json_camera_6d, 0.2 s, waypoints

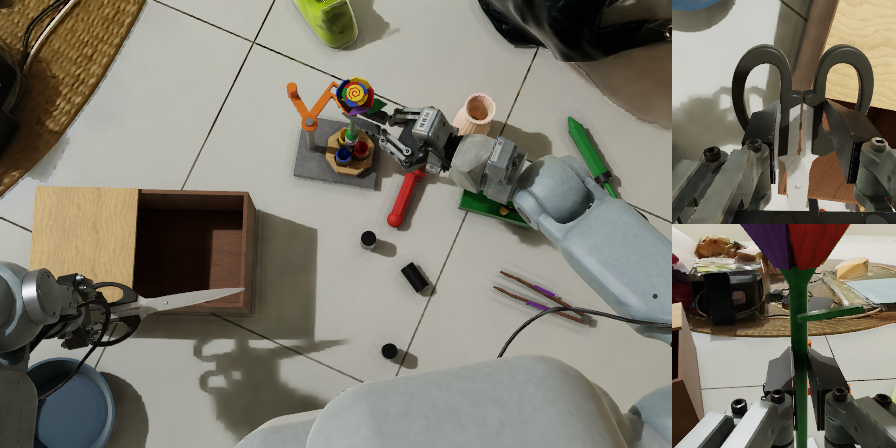R 20 -153 1247, -89 -39 24, 43 -89 15, 9. L -314 121 1225, 12 12 99, -20 -97 15, 29. Camera 1435, 0 -17 -99
{"right": {"position": [0.020, -0.153, 1.247], "rotation": [-0.154, -0.236, -0.959, 0.428, -0.891, 0.151], "gripper": 0.009}, "left": {"position": [-0.314, 0.121, 1.225], "rotation": [-0.973, 0.213, 0.092, -0.199, -0.969, 0.146], "gripper": 0.029}}

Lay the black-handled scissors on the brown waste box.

{"right": {"position": [0.020, -0.153, 1.247], "rotation": [-0.155, -0.237, -0.959, 0.428, -0.891, 0.151], "gripper": 0.000}, "left": {"position": [-0.358, 0.072, 1.234], "rotation": [-0.975, 0.209, 0.081, -0.195, -0.968, 0.156], "gripper": 0.000}}
